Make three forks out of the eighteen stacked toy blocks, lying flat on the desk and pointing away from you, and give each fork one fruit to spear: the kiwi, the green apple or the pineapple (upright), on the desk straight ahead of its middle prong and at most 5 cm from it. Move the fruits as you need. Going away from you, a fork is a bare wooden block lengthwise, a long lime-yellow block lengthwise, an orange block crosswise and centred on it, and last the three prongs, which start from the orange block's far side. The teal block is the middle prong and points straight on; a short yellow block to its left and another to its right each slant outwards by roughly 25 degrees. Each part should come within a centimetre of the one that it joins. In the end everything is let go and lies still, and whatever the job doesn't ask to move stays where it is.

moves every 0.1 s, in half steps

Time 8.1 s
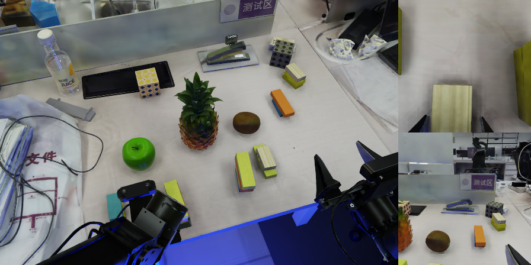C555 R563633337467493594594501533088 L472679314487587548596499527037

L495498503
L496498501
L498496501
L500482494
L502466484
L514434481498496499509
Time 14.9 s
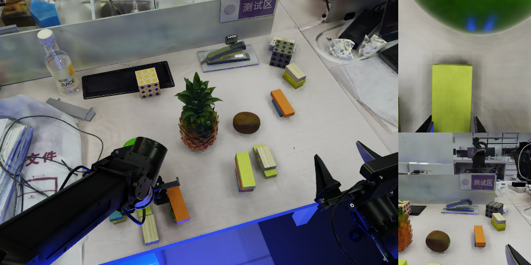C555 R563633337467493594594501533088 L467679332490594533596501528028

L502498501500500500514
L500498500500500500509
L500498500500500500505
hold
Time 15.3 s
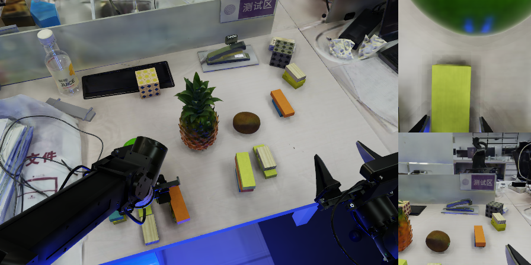C555 R563633337467493594594501533088 L467679332490594533596500528036

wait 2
L500484494
L501468488
L502434492508508502540
L499410498515516504540
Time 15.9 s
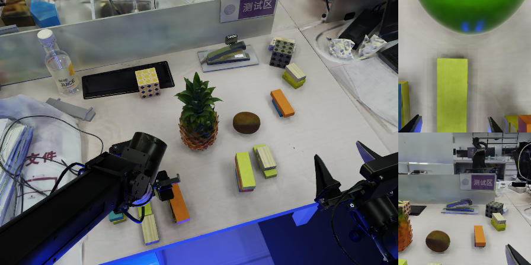C555 R563633337467493594594501533088 L468670331491593537597499526059

L489404526525524509538
L482412551530530510518
L479440561526528509507
L483458562521522506500
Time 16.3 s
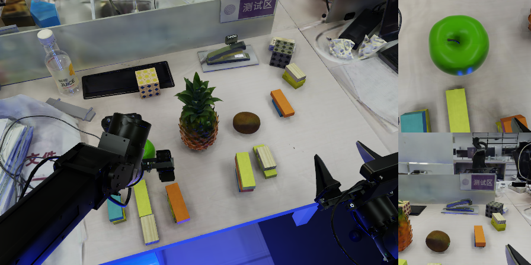C555 R563633337467493594594501533088 L465655339494585553599500511087

L494488544514516504500
L500510529508512502500
L502516515502508501500
L500512506
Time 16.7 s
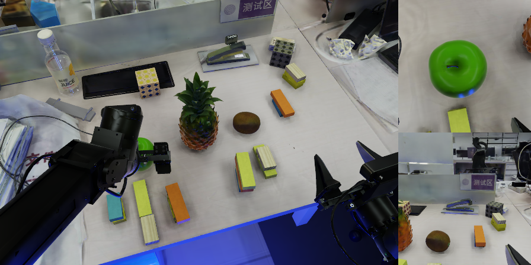C555 R563633337467493594594501533088 L464654344497582557600500505087

L501506502
L501506502
L501506502
L501506502
L501506502
L501506502
L499504502
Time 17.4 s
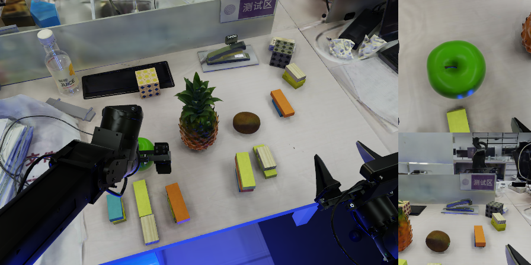C555 R563633337467493594594501533088 L464655344497582557600500504087

hold
hold
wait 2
L499514510
L498528522
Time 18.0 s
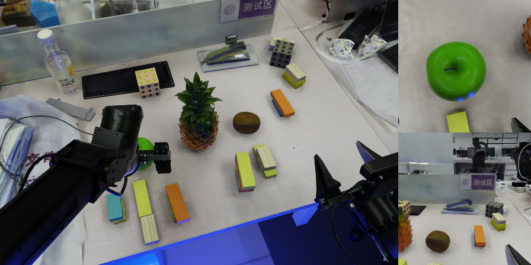C555 R563633337467493594594501533088 L464657346498582557600500504087

L497552541
L497566555
L497562555
L499550549
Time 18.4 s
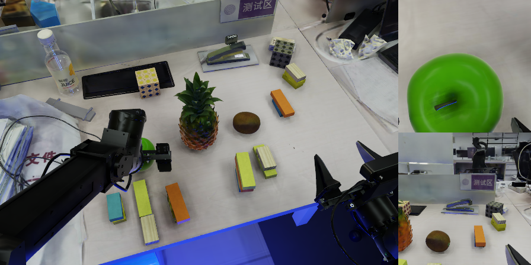C555 R563633337467493594594501533088 L463670354497583556600500504087

L502532538
L501520525
L502506515
L502498509
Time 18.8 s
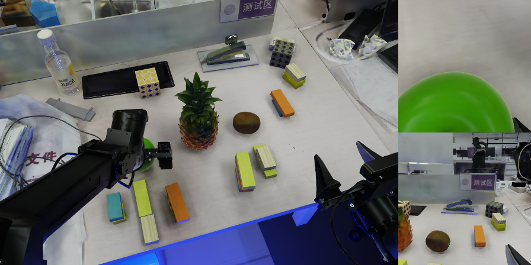C555 R563633337467493594594501533088 L463674358497582556600500504087

L501496504
L501496502
hold
L499496502502500501460
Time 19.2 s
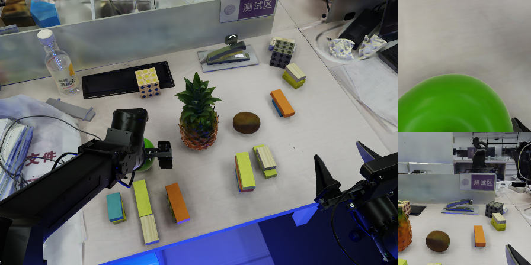C555 R563633337467493594594501533088 L463674358498582557600500504082

L499496502502500501460
L500498500500498500460
L500498500500498500460
L500498500500498500460
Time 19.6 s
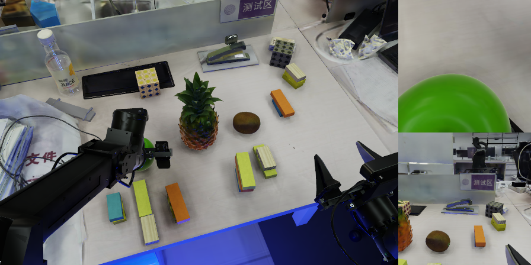C555 R563633337467493594594501533088 L463674358498582557600500504076

hold
L499482502
L499468502
L489456524
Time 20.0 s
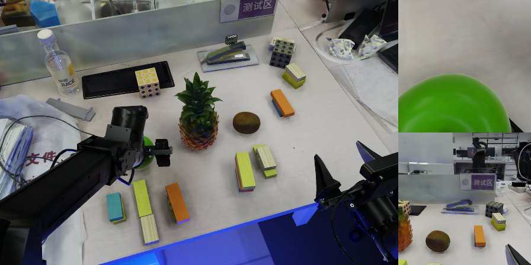C555 R563633337467493594594501533088 L463671359497582556600500504076

L479450546
L468460572502494501490
L457482580498492501490
L461502572496494501490
